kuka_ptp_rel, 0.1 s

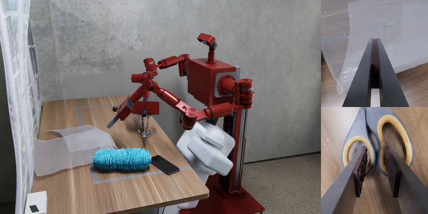R joints -7 111 22 -37 69 81 -10, 453 65 37, 13 27 -95, 91 -42 0, 20. L joints 7 92 -34 -57 -41 78 -30, 682 172 138, 64 -20 -74, -31 -95 -2, 0. Camera 944 1676 793, -32 -88 -34, -94 34 0

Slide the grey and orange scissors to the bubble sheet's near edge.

R: PTP_REL {A1 -0.28, A2 0.45, A3 -0.03, A4 0.53, A5 -0.23, A6 -0.27, A7 -0.05}
R: GRIP(0.0)
L: PTP_REL {A1 0.34, A2 1.56, A3 0.77, A4 4.17, A5 -0.08, A6 -3.23, A7 1.05}
